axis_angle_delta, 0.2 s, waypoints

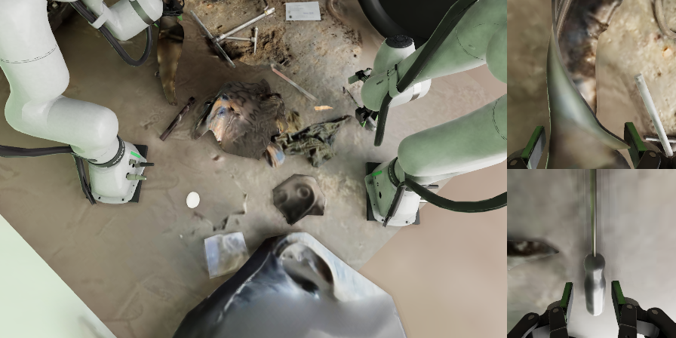R 221 -397 21, -22 -11 -97, 55 -84 -2, 49. L 564 375 45, 31 -17 -94, 22 -94 24, 90. Camera -282 -4 1041, 27 1 -96, 8 -100 1

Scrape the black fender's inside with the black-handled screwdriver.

right position: -0.3 -0.6 -0.1; rotation: -0.82 -0.50 -0.29 1.3; gripper: 5.0
left position: 0.3 0.1 0.1; rotation: -0.57 -0.81 0.10 0.3; gripper: 9.1
